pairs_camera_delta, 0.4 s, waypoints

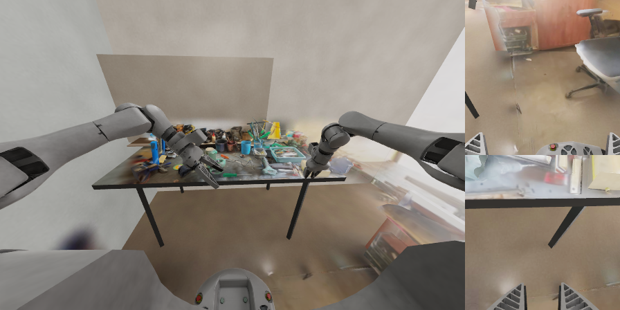R 452 128 790, 13 62 77, 99 -10 -9, 29. L -60 94 569, 69 67 28, -8 45 -89, 105. Base. Camera 631, 1 -89 -45

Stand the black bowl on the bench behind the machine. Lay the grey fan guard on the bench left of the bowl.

R: rotation rx=+0.0 ry=+0.0 rz=-0.1 grip=+1 | L: grip=+1 | base forward=+14 left=+8 turn_left=-0.4
